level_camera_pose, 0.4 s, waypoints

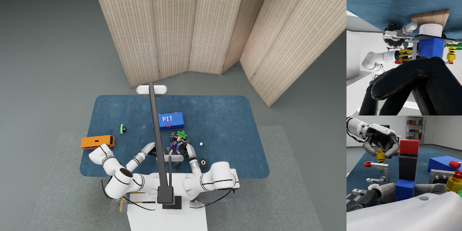R 21 1205 376, -95 15 27, 27 -1 96, 31, tips -1 93 125, -16 121 152, -14 79 81, -30 80 71, -46 83 61. L -96 1171 340, 95 25 -18, 16 8 98, 22, tips -1 92 121, 21 115 146, 18 80 81, 34 81 71, 54 79 71. Camera 1288, -1 88 48, 100 1 0
R505801344405515527527499596031t500500500i500500500m500500500r500500500l500500500 L476793335595525482516508598022t500500500i500500500m500500500r500500500l500500500

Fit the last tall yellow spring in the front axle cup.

R505802344405515526526499597000t500500501i500499500 L481794333599510488511516598000
